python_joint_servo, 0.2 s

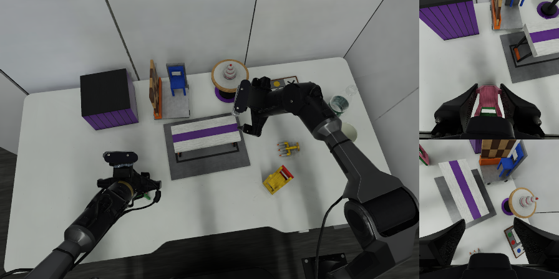R joints 14 111 -93 19 52 -68, 451 -129 180, 35 36 -86, 92 -31 24, 99. L joints -25 87 -42 24 22 -36, 319 194 98, 49 -7 -87, -15 -99 0, 45. Camera 109 12 860, 36 -4 -93, -12 -99 0
right.servo_j([0.247, 1.933, -1.631, 0.328, 0.916, -1.195])
right.gripper.move(0.099)
left.servo_j([-0.442, 1.510, -0.734, 0.424, 0.388, -0.626])
left.gripper.move(0.045)

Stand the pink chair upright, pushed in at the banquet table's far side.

right.gripper.move(0.100)
left.servo_j([-0.444, 1.483, -0.759, 0.383, 0.435, -0.583])
left.gripper.move(0.039)
